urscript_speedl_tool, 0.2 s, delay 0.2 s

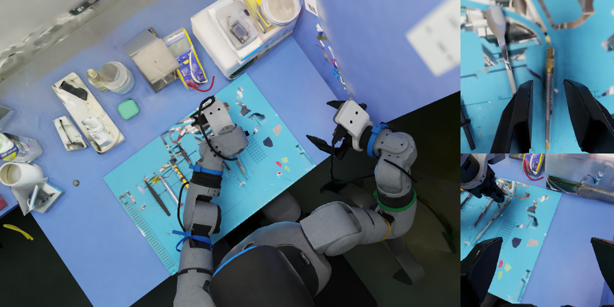R 195 792 129, -69 60 41, 54 5 84, 82. L -15 934 120, -12 97 21, 89 1 45, 27. Camera 984, 0 100 8, 100 0 0

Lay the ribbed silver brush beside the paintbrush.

speedl(in_tool([0.000, 0.000, 0.000, 0.00, 0.00, 0.00]), a=5) # right
rq_move(0) # right
speedl(in_tool([-0.001, -0.002, 0.002, 0.00, -0.02, 0.00]), a=5) # left
rq_move(166) # left
